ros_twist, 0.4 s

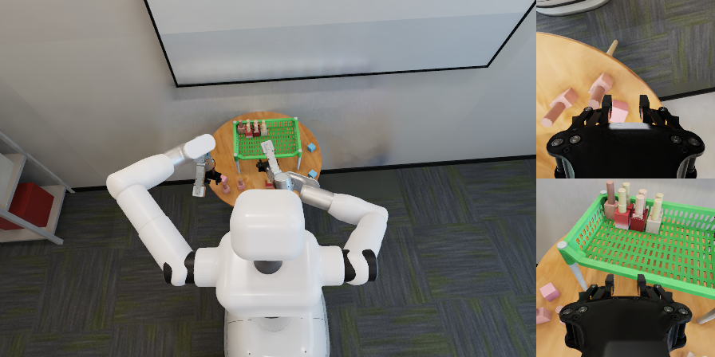R 516 17 195, 79 28 -55, 34 -94 0, 28. L 458 247 126, -1 0 -100, 15 99 0, 28. Camera -194 -13 1340, 48 1 -88, -1 -100 -2

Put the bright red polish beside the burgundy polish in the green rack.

right_twist: {linear: {x: -0.059, y: -0.031, z: -0.111}, angular: {x: -0.02, y: 0.00, z: -0.03}}
right_gripper: {position: 0.029}
left_twist: {linear: {x: 0.000, y: 0.000, z: 0.000}, angular: {x: 0.00, y: 0.00, z: 0.00}}
left_gripper: {position: 0.029}
